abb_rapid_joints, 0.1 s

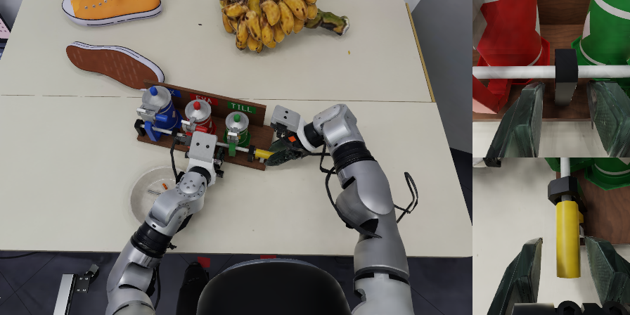R joints -80 -27 56 68 32 26 83, 348 -61 47, -9 72 -69, 87 -28 -41, 35. L joints -35 29 -25 -7 -50 45 27, 384 68 32, 82 -26 -51, -30 -95 0, 33. Camera 79 30 678, 39 -2 -92, -5 -100 0
T_ROB_R: MoveAbsJ [-80.1,-27.5,56.3,68.2,31.7,25.6,83.2], vmax, fine, tool0;
T_ROB_R: g_MoveTo 35.3;
T_ROB_L: MoveAbsJ [-34.9,28.7,-25.5,-7.0,-50.4,44.7,26.7], vmax, fine, tool0;
T_ROB_L: g_MoveTo 33.4;

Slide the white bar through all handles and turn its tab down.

T_ROB_R: MoveAbsJ [-80.7,-28.5,61.8,67.1,37.7,25.7,81.9], vmax, fine, tool0;
T_ROB_R: g_MoveTo 35.6;
T_ROB_L: MoveAbsJ [-34.9,28.7,-25.5,-6.7,-50.4,44.7,26.7], vmax, fine, tool0;
T_ROB_L: g_MoveTo 34.3;
